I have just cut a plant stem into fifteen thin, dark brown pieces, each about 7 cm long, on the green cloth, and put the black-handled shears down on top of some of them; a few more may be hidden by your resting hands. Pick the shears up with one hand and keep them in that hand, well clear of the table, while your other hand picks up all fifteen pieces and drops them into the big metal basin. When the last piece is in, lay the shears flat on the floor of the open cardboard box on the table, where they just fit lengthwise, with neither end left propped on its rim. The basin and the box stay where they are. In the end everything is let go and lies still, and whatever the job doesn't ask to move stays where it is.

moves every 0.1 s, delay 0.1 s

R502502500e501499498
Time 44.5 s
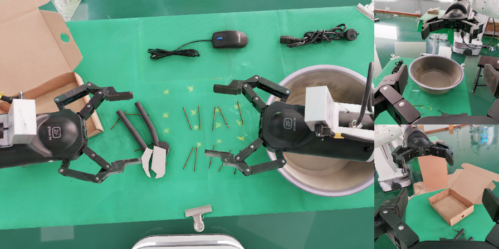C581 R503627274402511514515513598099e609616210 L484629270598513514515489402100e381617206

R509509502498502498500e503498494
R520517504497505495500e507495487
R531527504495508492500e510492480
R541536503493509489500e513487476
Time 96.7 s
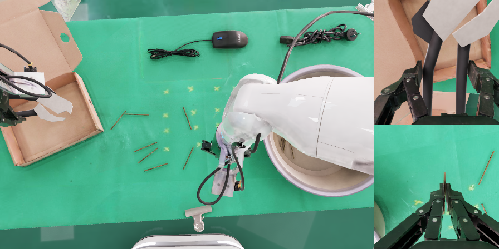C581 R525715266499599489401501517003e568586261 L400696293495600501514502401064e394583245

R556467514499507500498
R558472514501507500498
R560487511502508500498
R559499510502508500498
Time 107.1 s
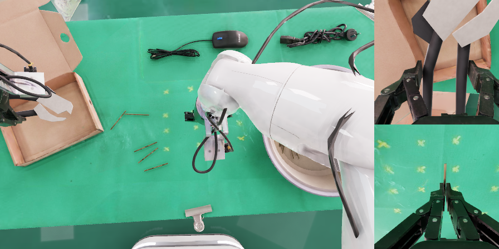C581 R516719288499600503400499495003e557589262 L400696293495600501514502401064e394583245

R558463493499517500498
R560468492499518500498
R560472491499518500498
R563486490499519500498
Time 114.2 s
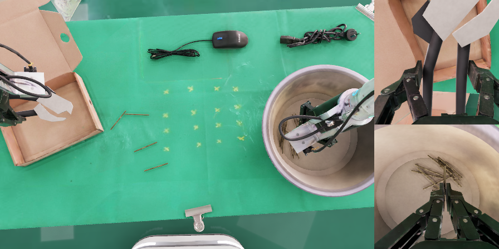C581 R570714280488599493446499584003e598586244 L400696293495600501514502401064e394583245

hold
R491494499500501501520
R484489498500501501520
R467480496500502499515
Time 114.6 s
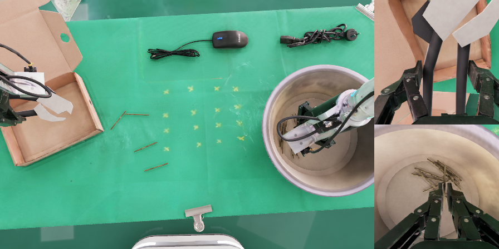C581 R566712279486599493447499585018e597584246 L400696293495600501514502401064e394583245

R455474494500503498500
R441481494500501498500
R438491494499502497500
R434503491498501498500
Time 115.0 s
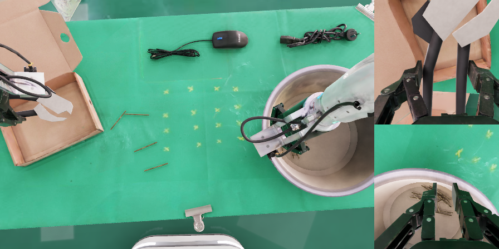C581 R544705274489599492454502589021e589580251 L400696293495600501514502401064e394583245

R434511492498501498500
R435518488499501497500
R434521487500501497500
R434523484502501498500
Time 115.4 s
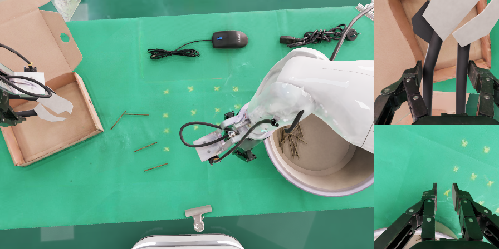C581 R518711270492599491459505591021e567584261 L400696293495600501514502401064e394583245

R435525484503502498500
R437527483503501498500
R437528484503502497500
R442531484503501497500
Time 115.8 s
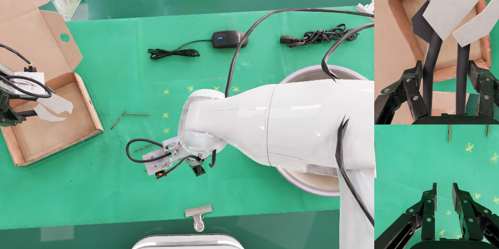C581 R494722264496600496466502594021e543592262 L400696293495600501514502401064e394583245

R446532484503501497500
R462528488502502498500
R474523490501501499500
R489518496
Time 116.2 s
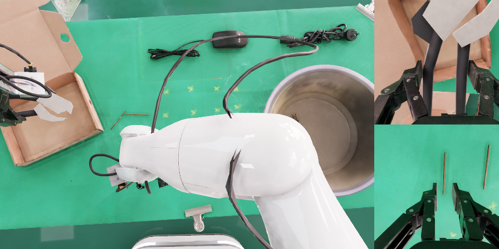C581 R478734260499600500469500595021e523601256 L400696293495600501514502401064e394583245

R492512497500500499500
R497506499
R498502498e500506497
hold
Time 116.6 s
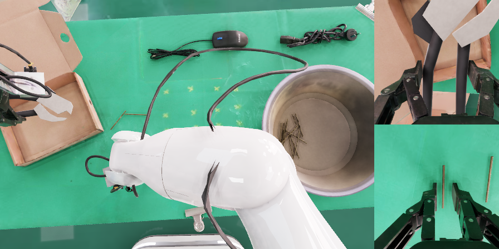C581 R476737259500600500469500595021e519605253 L400696293495600501514502401064e394583245

hold
hold
hold
R501500500500500500478
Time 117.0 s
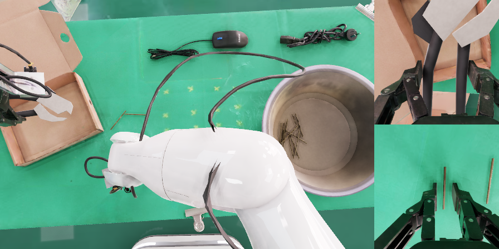C581 R476737259500600500469500595021e519606252 L400696293495600501514502401064e394583245

R501500500500500500478
R501500501501500500489
hold
hold
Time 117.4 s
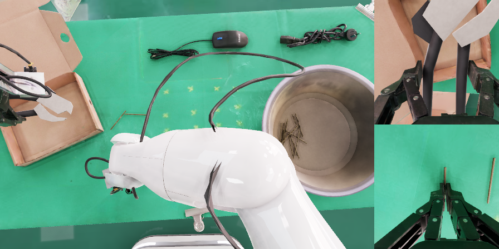C581 R476737258500600500468500595003e520606252 L400696293495600501514502401064e394583245

hold
R505494502
R509487503499500501498
R523475508498500501498
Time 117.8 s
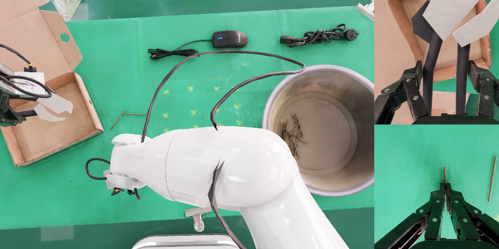C581 R478735258499600499468500595003e524603255 L400696293495600501514502401064e394583245

R535466510498499501498
R547464515498499501498
R553466516497500502498
R557469517497500502498
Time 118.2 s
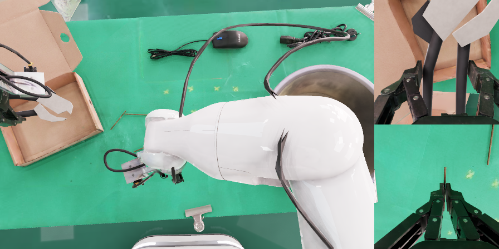C581 R494721262497600495465504594003e542594261 L400696293495600501514502401064e394583245

R558471516498500502498
R558474516498501502498
R558475515498501502498
R559478514499501502498
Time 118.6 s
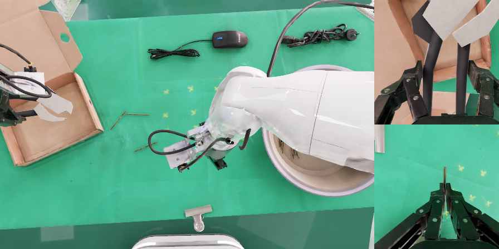C581 R517711269494599491463506593003e566585261 L400696293495600501514502401064e394583245

R560480512500501502498
R561485511501501502498
R561488511502501503498
R562497510502501503498
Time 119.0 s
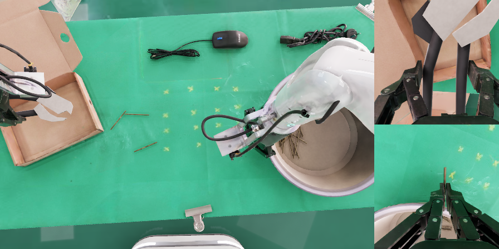C581 R541705274491599492460504592003e586581254 L400696293495600501514502401064e394583245

R563505511501501503498
R555517507500502503498
R548525505501502502498
R530522502
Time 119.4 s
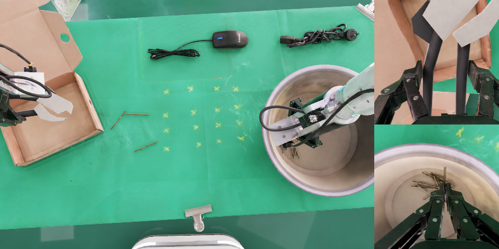C581 R565710280487599494459500591003e597584246 L400696293495600501514502401064e394583245

R517515500
R504507500
R500502500
R497500500
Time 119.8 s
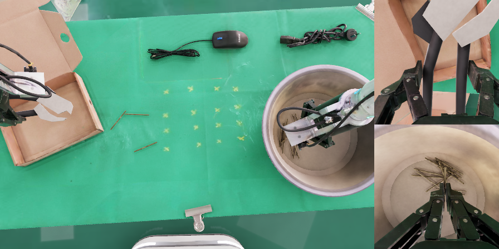C581 R570714280487599494461500592003e599587244 L400696293495600501514502401064e394583245

R497500500
R498500500
R498500500
R498500500
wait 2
R492495499500500501520
R486491499500500501520
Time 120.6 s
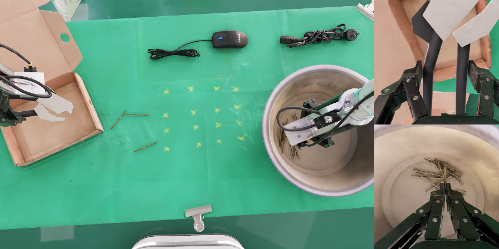C581 R568714280486599494460500592007e599586244 L400696293495600501514502401064e394583245

R471481500501500501515
R458475500
R447480501
R442488501
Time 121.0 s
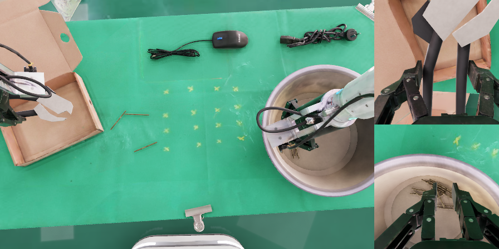C581 R552706278485599494462500592021e595583248 L400696293495600501514502401064e394583245

R438498499
R438506500
R439513499501498498500
R438517496
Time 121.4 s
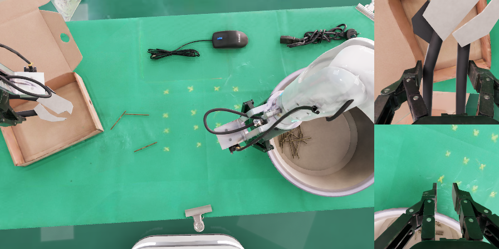C581 R527707278486599495463499593022e580584256 L400696293495600501514502401064e394583245

R437519495
R438520497
R438522496501499498500
R438523495
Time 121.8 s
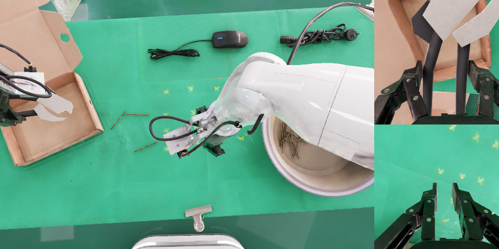C581 R502715276487599496462499593022e557590262 L400696293495600501514502401064e394583245

R438525494
R440527495
R447529494500498499500
R452531493
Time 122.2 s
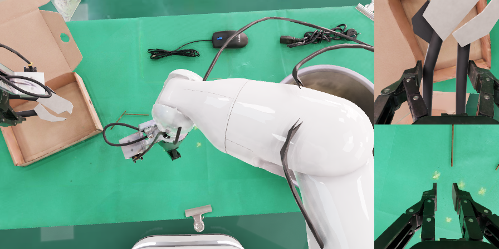C581 R479726275488599496461499592022e533599259 L400696293495600501514502401064e394583245

R466527493500499499500
R477521492
R488515496
R493511497
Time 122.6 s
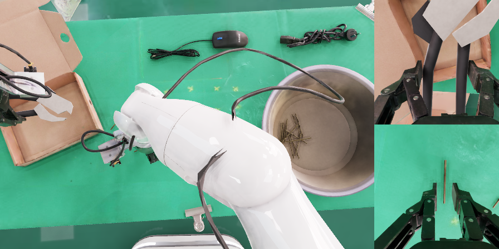C581 R469736273490599496460499592022e518606251 L400696293495600501514502401064e394583245

R496505498
R497501499e492502495
Re494501496
Re494500497
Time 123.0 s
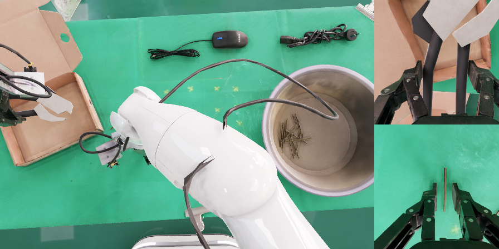C581 R468737272489599496461499592022e515608249 L400696293495600501514502401064e394583245

Re495500497
Re495500497
Re495500497
Re495500497
Re495500497
R501500500500500499478e495500497
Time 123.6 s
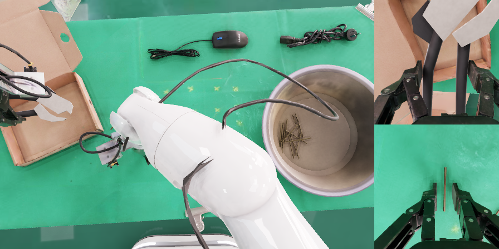C581 R468737273489599496460499592022e514608249 L400696293495600501514502401064e394583245

R500500500500500499478e495500497
R499500498500500500489
R499500499
R503501503
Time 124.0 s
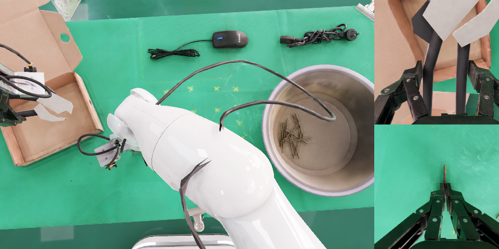C581 R467737272490599496460500592003e514608249 L400696293495600501514502401064e394583245

R502500503
R505493500
R510486500499501501498
R529474506500502502498
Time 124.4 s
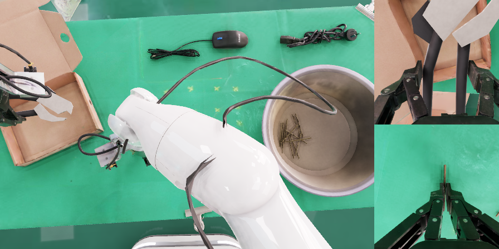C581 R469734271489599495460500592003e521605253 L400696293495600501514502401064e394583245

R543465508500504503498
R556464512500504503498
R563466515501505503498
R564469511500506503498
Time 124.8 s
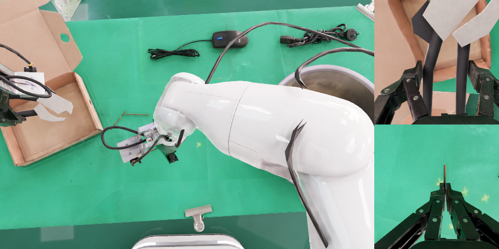C581 R488720273484599495463499593003e547596261 L400696293495600501514502401064e394583245

R563471510500506503498
R564474509500505504498
R564476508500505504498
R567479508500507503498
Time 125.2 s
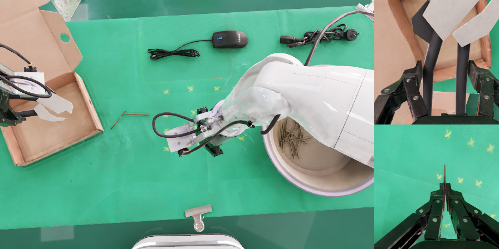C581 R513710277479598495468498595003e575588258 L400696293495600501514502401064e394583245

R565480506500506504498
R566485505500506505498
R567490505500507505498
R568500504499507505498
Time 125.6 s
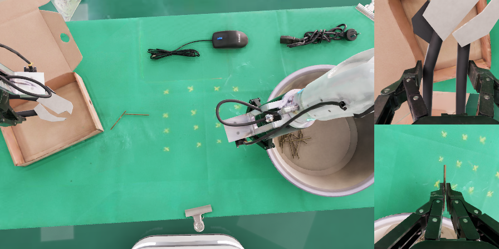C581 R539703281472596497473495596003e596585246 L400696293495600501514502401064e394583245

R566508502499507505498
R559518500499507504498
R552524499499507504498
R534521498499505504498
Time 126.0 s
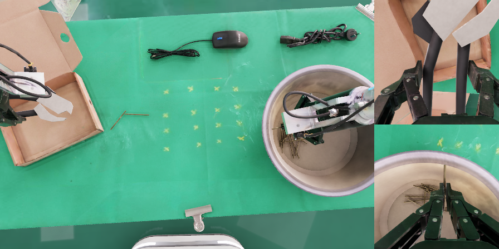C581 R564710284466594500480493598003e604589238 L400696293495600501514502401064e394583245

R519516498498504502498
R504507499
R496501499
R495499500
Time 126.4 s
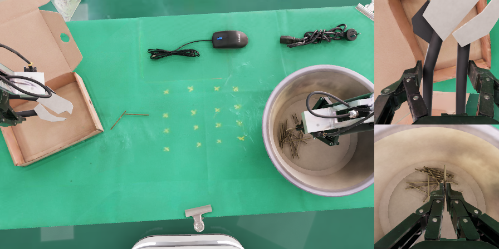C581 R570714283465594499483495598003e603593238 L400696293495600501514502401064e394583245

R497500500
R498500500
R498500500
R498500500
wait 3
R492495501500500501520
R484490502500501501520
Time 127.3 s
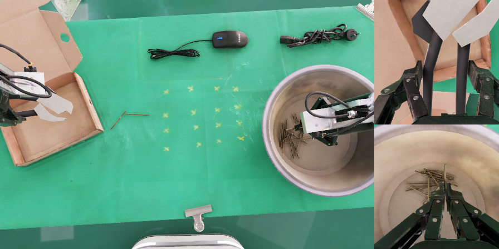C581 R568713283464593499483495598007e603592238 L400696293495600501514502401064e394583245

R469481506501503500515
R459475508501504500500
R448480511501503501500
R444488513500503500500
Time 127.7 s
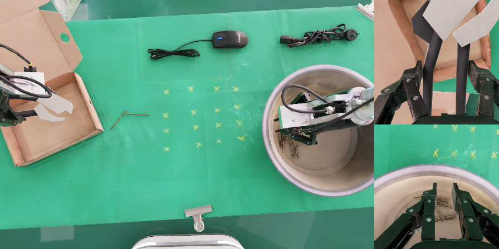C581 R550705285462593501491495600021e602589240 L400696293495600501514502401064e394583245

R437499511500502501500
R435506512501502501500
R436513510501502501500
R435516509500501502500
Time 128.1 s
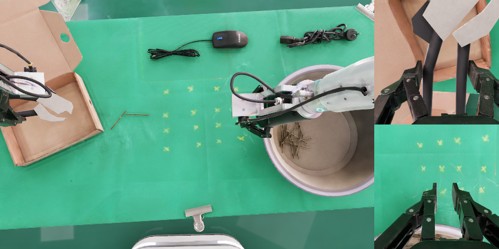C581 R523706289461592503497496600021e592590248 L400696293495600501514502401064e394583245

R436518508500501502500
R436520508500502501500
R436521508500502501500
R435522508500502502500
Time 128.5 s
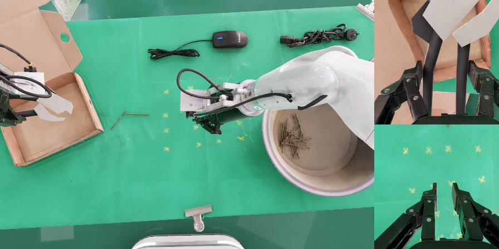C581 R497714293459591504503496600021e575597256 L400696293495600501514502401064e394583245

R436525507500502502500
R437527506499502501500
R442529504499502502500
R444530503500502503500
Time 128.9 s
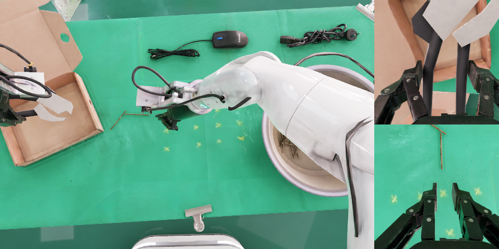C581 R474725297457590506508497600021e553606258 L400696293495600501514502401064e394583245

R461528500499502502500
R473523497499502501500
R485516497
R490511497
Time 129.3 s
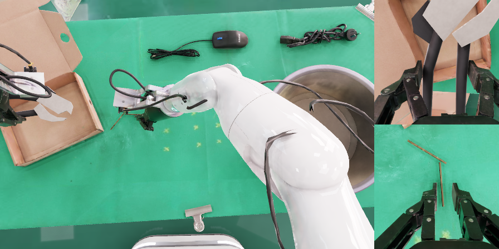C581 R463735297456589507511497599021e537613254 L400696293495600501514502401064e394583245

R496505499
R498502498
hold
hold
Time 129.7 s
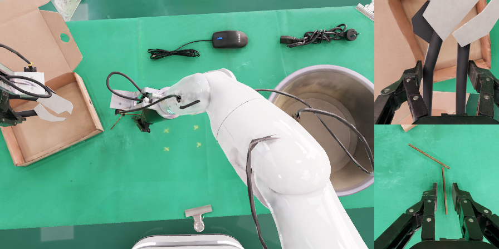C581 R462736297455589507511498599021e533615252 L400696293495600501514502401064e394583245

hold
hold
R500500500500500501478
R500500500500500501478
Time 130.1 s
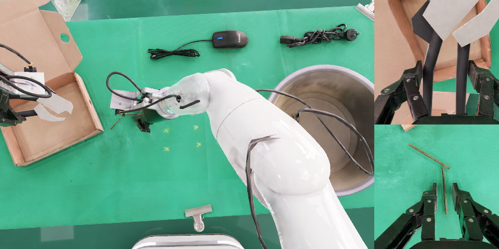C581 R461736296455589507511498599012e533615252 L400696293495600501514502401064e394583245

R502501501500500500489
R502501501
hold
hold
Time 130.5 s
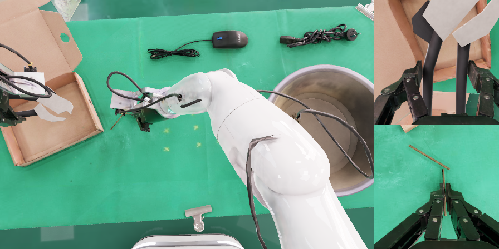C581 R461736297455589507511498599003e534615253 L400696293495600501514502401064e394583245

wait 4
R506492499
R511485498501498500498
R533472502505495499498
R550463502506495498498
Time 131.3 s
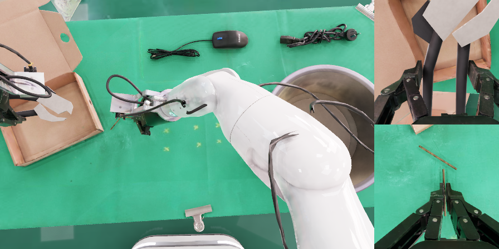C581 R464730293454588506507497600003e547611255 L400696293495600501514502401064e394583245

R565462501507494498498
R570466503508495498498
R571471500506495499498
R570473499506495499498
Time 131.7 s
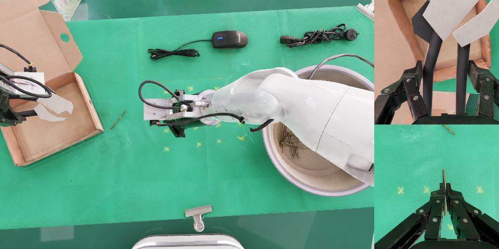C581 R489717291454589509495488599003e575600255 L400696293495600501514502401064e394583245

R571475498505496499498
R569476496505495499498
R570478496504496500498
R569480494504495501498
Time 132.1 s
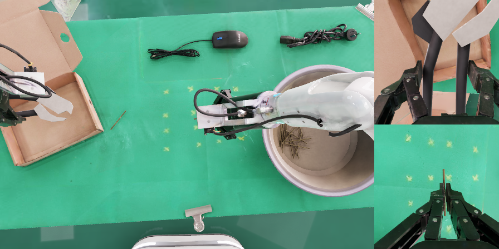C581 R516707289454588510484480597003e596593244 L400696293495600501514502401064e394583245

R571484495502496501498
R571488493501495500498
R568495493501494500498
R567501493501493501498
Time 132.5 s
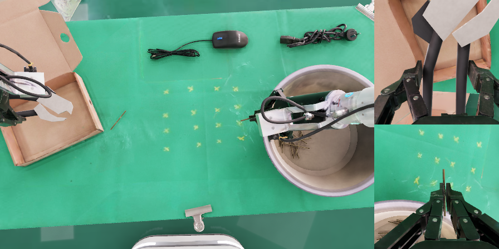C581 R546703288453588509472476593003e607591234 L400696293495600501514502401064e394583245

R560514493500494500498
R551525494500494499498
R529523495500495499498
R511516497499498500498
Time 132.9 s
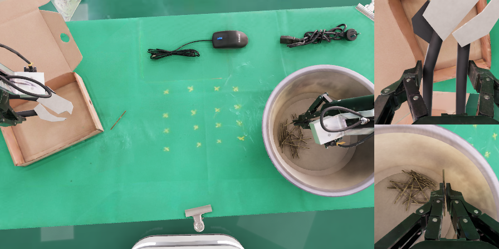C581 R570711286455589506463476590003e605595235 L400696293495600501514502401064e394583245

R500507501
R496501502
R495498503
R497498503
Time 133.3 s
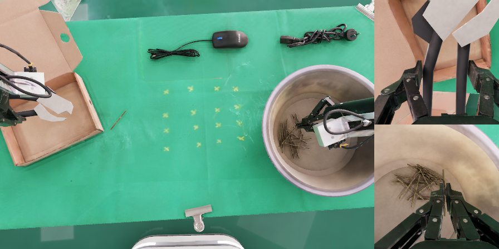C581 R571713285455589504462476589003e601598238 L400696293495600501514502401064e394583245

R497498503
R497498503
R498499502
R499499502
